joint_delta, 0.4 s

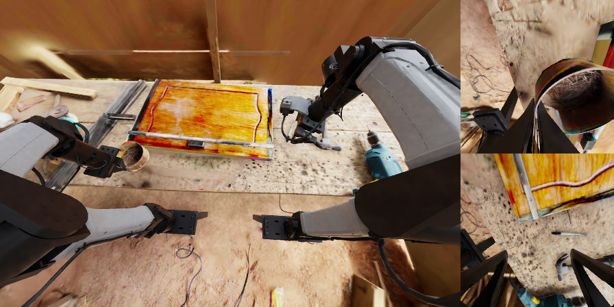R joints -3 99 92 -81 -9 -74, 320 -221 180, 4 15 -99, 95 -32 -1, 97. L joints 47 88 60 -62 0 -34, 175 416 88, 1 0 -100, 99 -15 1, 5. Camera 51 -4 568, 40 2 -92, 5 -100 0

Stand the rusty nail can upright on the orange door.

R500500500500500500501 L503481557417497502495
